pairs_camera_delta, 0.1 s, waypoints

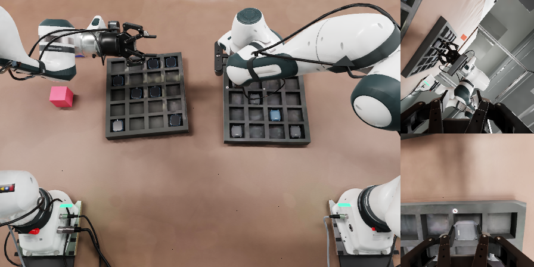R 144 -205 1114, 2 35 94, 2 -94 35, 45. L -152 -287 937, 100 5 -3, 3 -87 -50, 57. Camera 1028, -1 -34 -94

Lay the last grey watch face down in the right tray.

R: position x=-3 y=-3 z=+2 rotation rx=-0.1 ry=-0.2 rz=-0.1 grip=-40 | L: position x=+0 y=+1 z=+0 rotation rx=+0.0 ry=+0.0 rz=-0.2 grip=+1
